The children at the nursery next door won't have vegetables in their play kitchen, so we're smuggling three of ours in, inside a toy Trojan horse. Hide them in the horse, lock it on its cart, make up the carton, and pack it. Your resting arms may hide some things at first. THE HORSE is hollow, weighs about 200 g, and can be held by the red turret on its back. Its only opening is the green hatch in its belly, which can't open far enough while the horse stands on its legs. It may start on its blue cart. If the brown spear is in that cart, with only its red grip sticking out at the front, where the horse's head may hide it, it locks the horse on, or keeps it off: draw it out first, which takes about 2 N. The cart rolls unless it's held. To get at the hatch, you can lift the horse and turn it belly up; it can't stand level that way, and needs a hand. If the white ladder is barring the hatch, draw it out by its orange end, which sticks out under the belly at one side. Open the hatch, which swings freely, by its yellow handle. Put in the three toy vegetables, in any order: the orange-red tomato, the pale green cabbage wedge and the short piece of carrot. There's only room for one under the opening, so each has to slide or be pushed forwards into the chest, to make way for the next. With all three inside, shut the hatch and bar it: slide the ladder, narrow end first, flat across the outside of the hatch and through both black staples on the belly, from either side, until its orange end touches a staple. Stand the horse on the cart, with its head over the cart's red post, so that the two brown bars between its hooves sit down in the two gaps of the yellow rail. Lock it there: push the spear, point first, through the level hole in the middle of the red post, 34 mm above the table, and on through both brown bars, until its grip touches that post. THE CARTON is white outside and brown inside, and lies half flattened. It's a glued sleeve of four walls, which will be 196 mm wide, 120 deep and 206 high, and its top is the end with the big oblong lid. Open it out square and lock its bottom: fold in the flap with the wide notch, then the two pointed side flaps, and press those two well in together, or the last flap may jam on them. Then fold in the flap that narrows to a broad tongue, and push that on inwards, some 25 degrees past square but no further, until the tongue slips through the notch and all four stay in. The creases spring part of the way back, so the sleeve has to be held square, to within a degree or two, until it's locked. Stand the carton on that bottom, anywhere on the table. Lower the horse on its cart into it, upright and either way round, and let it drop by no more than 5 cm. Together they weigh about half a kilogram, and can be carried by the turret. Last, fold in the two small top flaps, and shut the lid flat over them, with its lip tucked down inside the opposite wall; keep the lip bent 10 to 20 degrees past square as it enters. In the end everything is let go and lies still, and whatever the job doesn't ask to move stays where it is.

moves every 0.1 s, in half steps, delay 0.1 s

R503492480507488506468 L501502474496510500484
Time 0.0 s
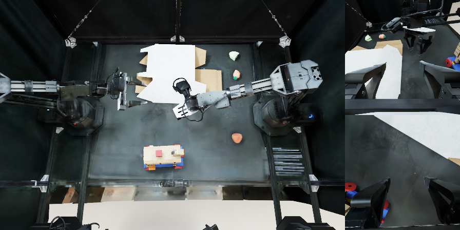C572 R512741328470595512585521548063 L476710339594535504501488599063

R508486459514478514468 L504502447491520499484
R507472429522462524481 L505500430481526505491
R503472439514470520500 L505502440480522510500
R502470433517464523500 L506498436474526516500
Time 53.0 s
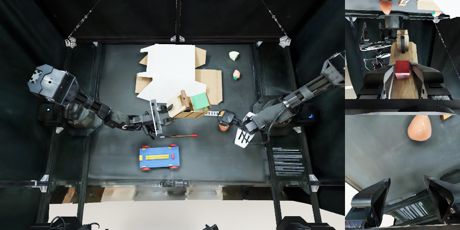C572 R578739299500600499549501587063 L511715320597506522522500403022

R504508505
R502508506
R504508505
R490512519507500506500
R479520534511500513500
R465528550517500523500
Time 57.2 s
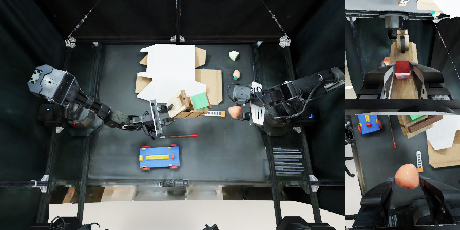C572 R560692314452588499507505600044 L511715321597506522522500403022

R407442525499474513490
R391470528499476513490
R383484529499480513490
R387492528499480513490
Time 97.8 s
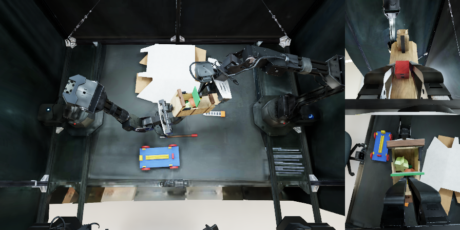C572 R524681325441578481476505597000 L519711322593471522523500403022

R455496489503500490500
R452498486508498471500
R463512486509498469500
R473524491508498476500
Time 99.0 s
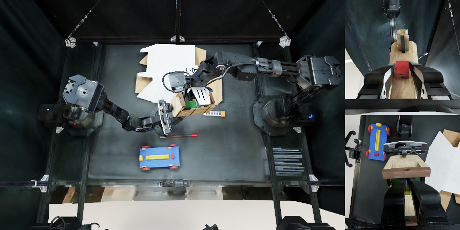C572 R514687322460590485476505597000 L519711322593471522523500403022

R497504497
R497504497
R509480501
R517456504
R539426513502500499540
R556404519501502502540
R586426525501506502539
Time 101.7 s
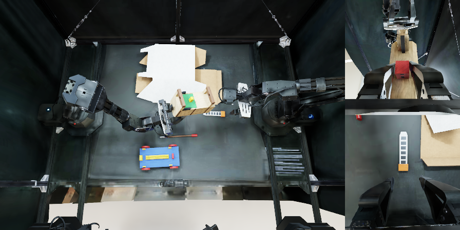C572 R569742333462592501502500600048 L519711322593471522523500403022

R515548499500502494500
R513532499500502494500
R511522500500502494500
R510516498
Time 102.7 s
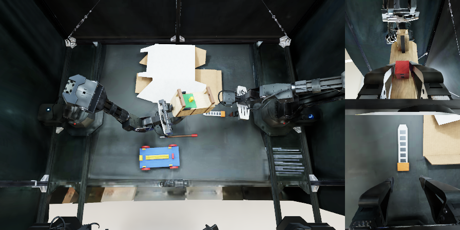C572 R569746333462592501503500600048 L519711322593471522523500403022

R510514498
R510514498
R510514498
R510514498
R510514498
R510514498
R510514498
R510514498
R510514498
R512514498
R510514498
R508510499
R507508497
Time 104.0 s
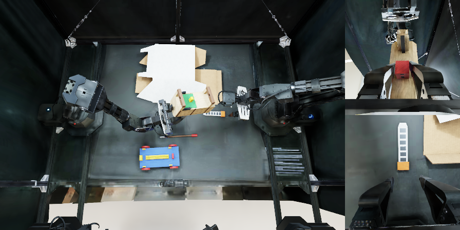C572 R570747333463593502504500600048 L519711322593471522523500403022

R508508499
R506508500
R508508499
R500522494501502497500
R489534489501504497500
R487546488
R488548490499502498500
R493542494
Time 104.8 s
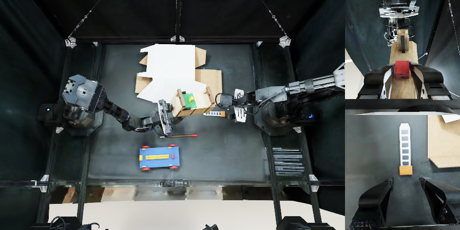C572 R567753331463593502506500600048 L519711322593471522523500403022

R497536497
R500526500
R502520499
R506514500
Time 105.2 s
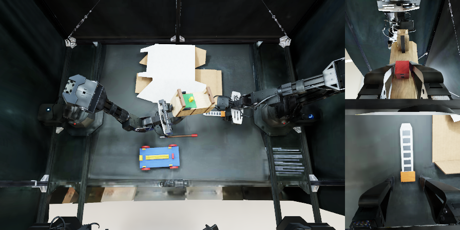C572 R565757331462593502507500600048 L519711322593471522523500403022

R508510499
R508508499
R508508499
R508506499501500497460
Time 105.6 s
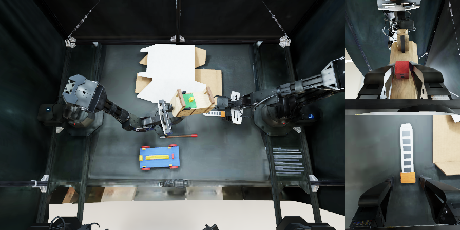C572 R565757331462593502507500600048 L519711322593471522523500403022

R510508498500498496460
R510508498500498496465
R508508499500498496474
R510508498500498496474
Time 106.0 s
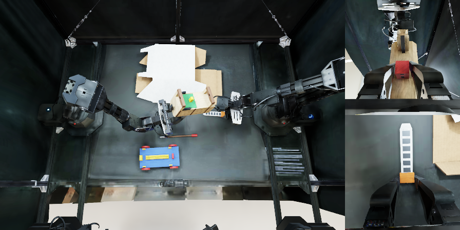C572 R565757331462593502507500600027 L519711322593470522523500403022

R508508499500500496474
R508508499
R511508500
R508488499
R504468500499500498490
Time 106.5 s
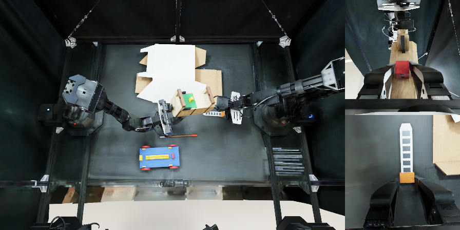C572 R565757331463593503507500600027 L519711322593470522523500403022

R500436500500502500490
R494414502499506503490
R494394502497514503490
R494384500495522504490
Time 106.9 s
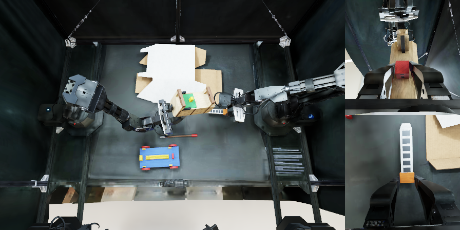C572 R565741331462593503513502599027 L519711322593470522523500403022

R496380501495526504490
R498378501495524504490
R496376501495526504490
R496376501495526504490
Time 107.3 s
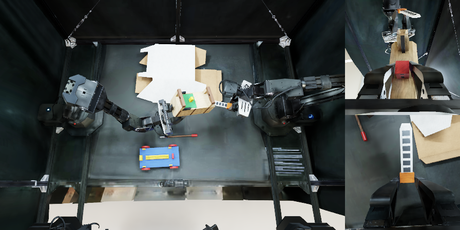C572 R565722331461592506528506596027 L519711322593470522523500403022

R498378501495526504490
R499378503495526504490
R499378503495526504490
R499378503495526504490
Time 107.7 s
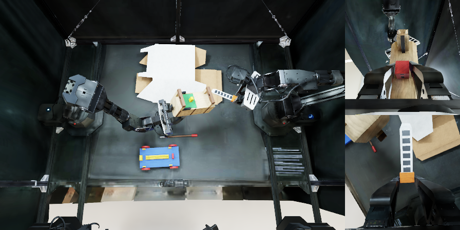C572 R565701331460591509544511589027 L519711322593470522523500403022

R496378500495526504490
R492380497495526504490
R478392476493530503490
R467404457493534503490
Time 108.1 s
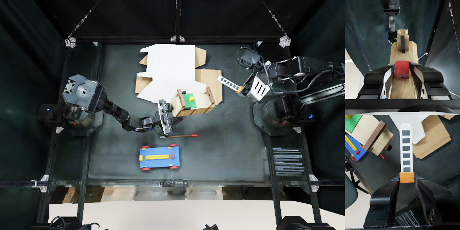C572 R564680330459590511559517579027 L519711322593470522523500403022

R449436432494532502490
R438462416495528504490
R433484408497526503490
R432492406498526505490
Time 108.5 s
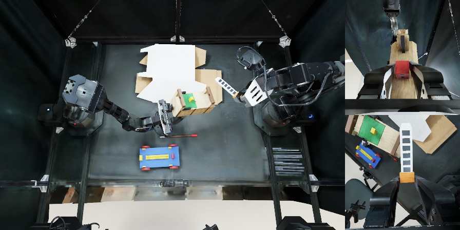C572 R555672316460590514573522564027 L519711322593470522523500403022

R430496407498526505490
R431496408495526504490
R434494410496526506490
R436490409496526506490
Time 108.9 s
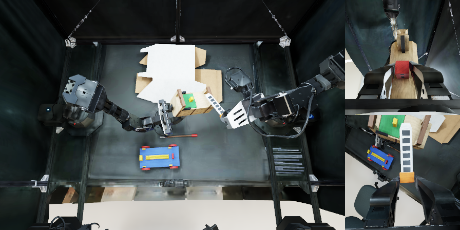C572 R542672299461590518583526550027 L519711322593470522523500403022

R435494407496526506490
R436492409494526507490
R441516418494528507490
R446542426494530507490
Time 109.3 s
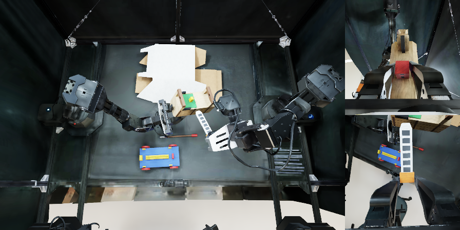C572 R529675280463590521590530531027 L519711322593470522523500403022

R458556462496524506490
R467558493498518505490
R476536526499512503490
R484518547503506501490
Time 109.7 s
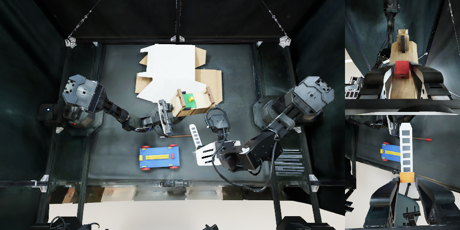C572 R524684276463590522592532523027 L519711322593470522523500403022

R488502552
R492490548
R499484537
R500484528
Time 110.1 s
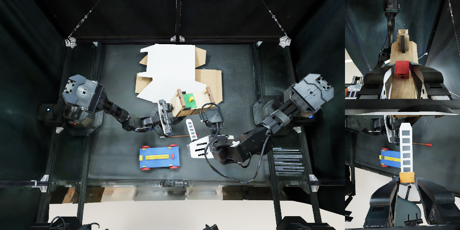C572 R522687282464590524593531521027 L519711322593470522523500403022

R501484521
R504484516
R504484516
R505484513
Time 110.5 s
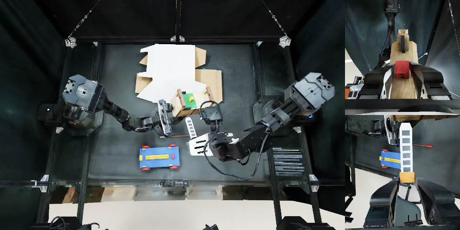C572 R522687283464590523593531521027 L519711322593470522523500403022

R503484514
R503484514
R504484511
R503484514
R505484513
R503482514
R503482514
R504482511
R504482511
R503482514
R503482514
R504482511
R504488511
R502494510
R500496506
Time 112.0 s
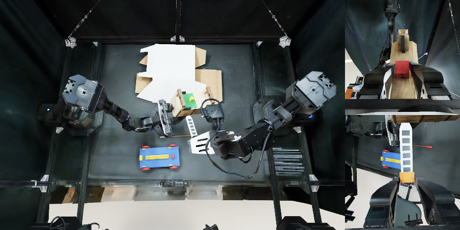C572 R522685284463590523592532521027 L519711322593470522523500403022

hold
hold
hold
hold
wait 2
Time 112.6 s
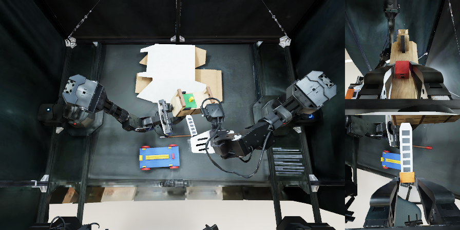C572 R522685285463590524592532521027 L519711322593470522523500403022

hold
R498498505
R496498512
R496498512
R496496512
R497498510
R497498508
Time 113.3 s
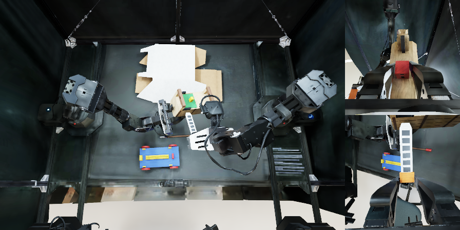C572 R522684288463590524592532521027 L519711322593470522523500403022

R498498505
hold
hold
hold
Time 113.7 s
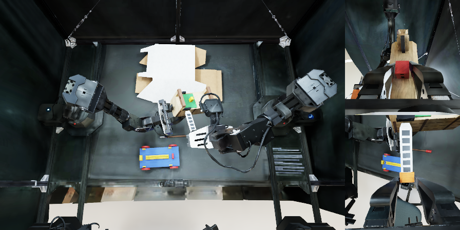C572 R521684288463590524592532521026 L519711322593470522523500403022

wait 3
R498500505
R495500510
R495500515
R496502517
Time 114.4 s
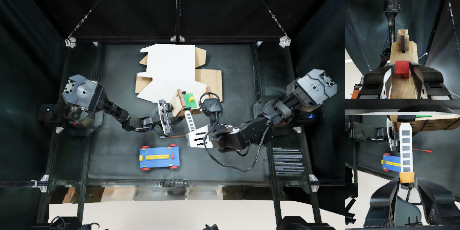C572 R521684289463590524592532521026 L519711322593470522523500403022

R496502517
R496502517
R498500511
R498500505
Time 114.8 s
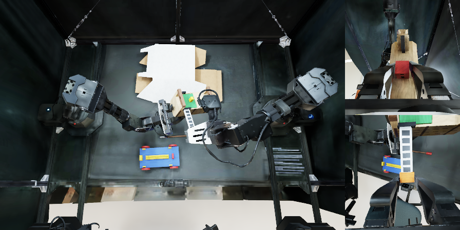C572 R520684292463590524592532521026 L519711322593470522523500403022

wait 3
R498500507
R496500512
R496500519
R494500524
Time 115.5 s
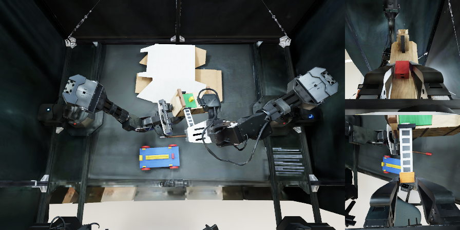C572 R520684293463590523592532522026 L519711323593470522523499403022

R492500524
R490500525
R490502525 L500502496
R488502530 L502500493
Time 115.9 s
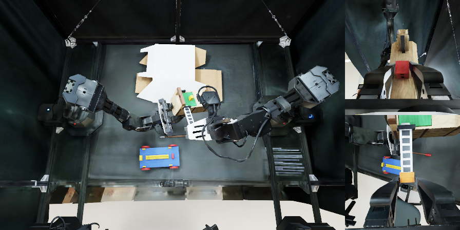C572 R520684294463590522592532522026 L519711324593470523524499403022

R487504533 L502500493
R486502537 L502500493
R490500530 L501502491
R492500524 L500500494
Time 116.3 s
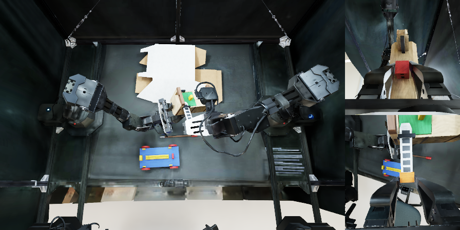C572 R519685299463590523592532521026 L519711324593470523524499403022

R494500524 L501500491
R494500524 L501502491
R494500524 L501502491
R492500524 L500502494
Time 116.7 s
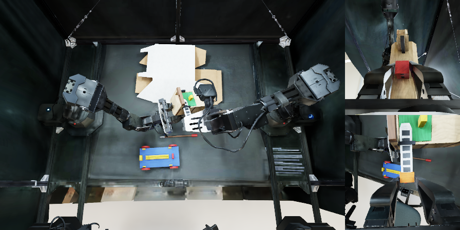C572 R518685301463590523592532522026 L519711324593470523524499403022

R494500524 L500500494
R494498524 L500500494
R492498524 L500500496
R494498524 L500500494
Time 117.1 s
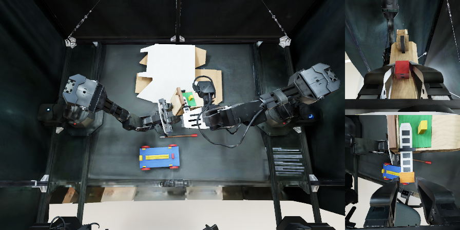C572 R517685304464590523592532522026 L519711324593470523524499403022

R493500526 L500502494
R492498529 L502498493
R491498531 L500500494
R489498534 L501500491
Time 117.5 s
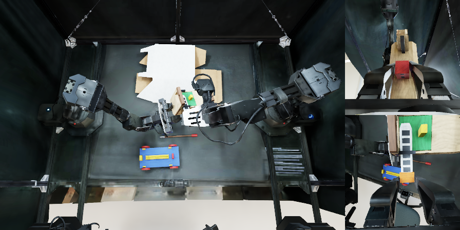C572 R517685306464590523592532522026 L519711324593470523524499403022

R491498531 L502500493
R492496529 L502500493
R494498528 L502500493
R492498529 L502500493
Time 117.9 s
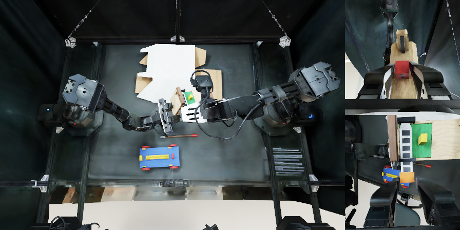C572 R516686308463590522592532523026 L519711324593470523524499403022

R491498533 L502500493
R492498535 L502500493
R494498528 L500500494
R494498519 L500500494
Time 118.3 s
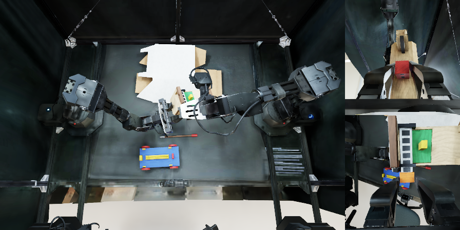C572 R515686311463590522592532522026 L519711324593470523524499403022

R494496519 L500500494
R494498519 L500500494
R495496521 L500500494
R495498521 L500498496
R494498519 L500500494
R495498521 L500500494
R494498519 L500500494
R494498519 L500500494
R495498521 L500500494
R494498519 L500500494
R494498519 L500500496
R494498519 L500500494
R494498519 L500500496
R494496519 L500500494
R494498519 L500500494
R497498514 L501500491
R496498512 L501498491
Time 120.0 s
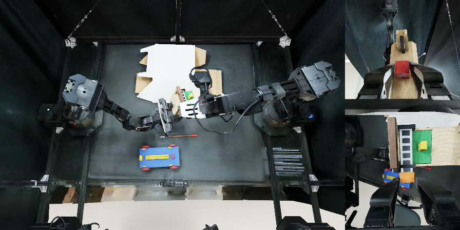C572 R515686311463590522592532522026 L519711324593470523524499403022

R498498511 L500502489
R498498511 L499500492
R498498511 L501500491
R496498512 L501500491
R496498512502502499519 L501502491
R498496511502502499519 L501500491
R497498510502502499515 L499500492
R500498489
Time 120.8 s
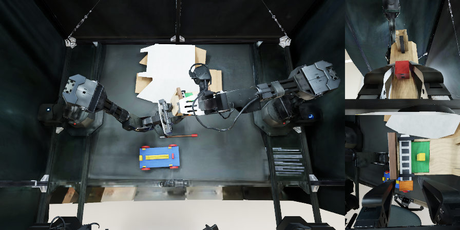C572 R515686315464590524593531521044 L519711323593471522523500403022

R499498487
R498498490
R500500489
R499500481496498500500
R501500474491498499500
R505504457486496497500
R506506442481492496500
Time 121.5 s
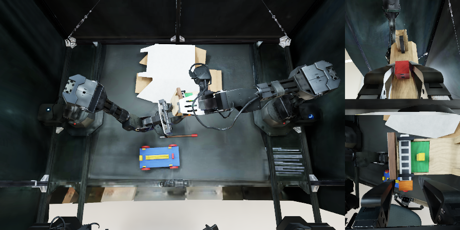C572 R515686314464591522593532520044 L519711322593471521522500403022

R509508434481490496500 L500498506
R511510432481490496500
R512508436483490496500 L500500506
R513510437485492495500
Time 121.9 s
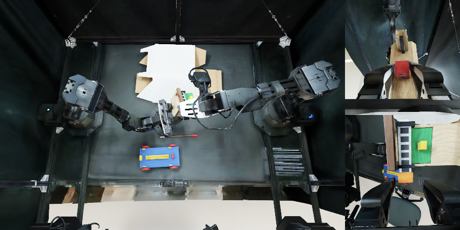C572 R516687307465593511593532520044 L519711322593470521522500403022

R512508448488492496500 L500498504
R511508455490494497500
R509506462493494498500
R509506467495494498500
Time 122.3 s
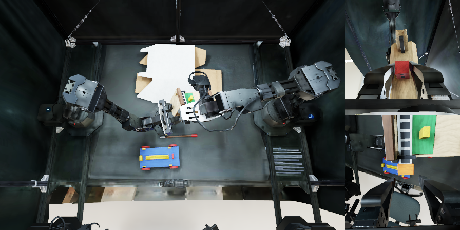C572 R516687304465594508592532520044 L519711322593471522522500403022

R509504469497496497460
R509504469497496497460
R510506470497496497470
R508504471497496499490
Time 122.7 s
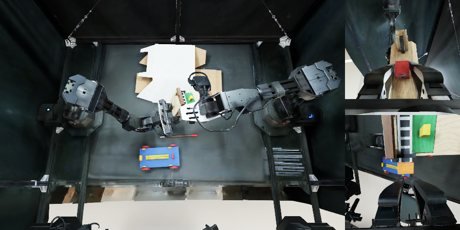C572 R516687304466594508593532520000 L519711322593471522523499403022

R508506471
R508504471
R508506471
R509504478
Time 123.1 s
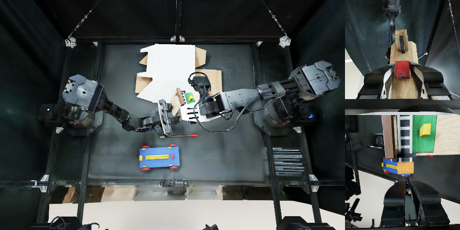C572 R516687304465593508592533520000 L519711322593470522523499403022

R506506483
R503504490
R502506499
R502506506
R500506506
R500506504
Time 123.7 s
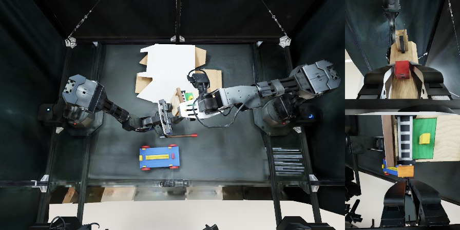C572 R515688308465594507592533520000 L519711323593470522523499403022

R498506507
R499506509
R498506511 L502502493
R497506514 L500500489
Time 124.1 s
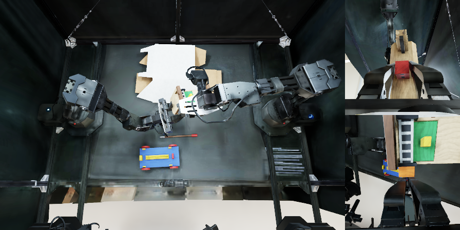C572 R515688310465594506592533522000 L519711324593471524524499403022

R495506515 L500500489
R496508512 L501500487
R496508512 L501502485
R497508510 L502500482
